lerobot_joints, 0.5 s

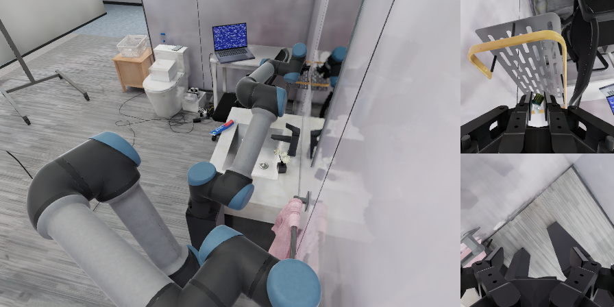R joints -203 -117 116 -89 -91 17, 324 -245 878, -1 0 -100, -64 -77 1, 85. L joints -283 -149 -37 -38 94 182, 341 1198 819, 9 71 -70, -98 20 7, 15. Camera 269 -397 1557, -16 70 -69, 97 23 0
{"right_j1.pos": -202.9, "right_j2.pos": -117.3, "right_j3.pos": 116.4, "right_j4.pos": -88.7, "right_j5.pos": -90.5, "right_j6.pos": 16.7, "right_grip.pos": 100, "left_j1.pos": -283.1, "left_j2.pos": -149.2, "left_j3.pos": -37.1, "left_j4.pos": -38.1, "left_j5.pos": 93.9, "left_j6.pos": 181.7, "left_grip.pos": 18}

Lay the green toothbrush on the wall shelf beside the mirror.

{"right_j1.pos": -202.9, "right_j2.pos": -117.3, "right_j3.pos": 116.4, "right_j4.pos": -88.7, "right_j5.pos": -90.5, "right_j6.pos": 16.7, "right_grip.pos": 100, "left_j1.pos": -283.2, "left_j2.pos": -154.6, "left_j3.pos": -30.6, "left_j4.pos": -38.3, "left_j5.pos": 92.7, "left_j6.pos": 184.7, "left_grip.pos": 0}
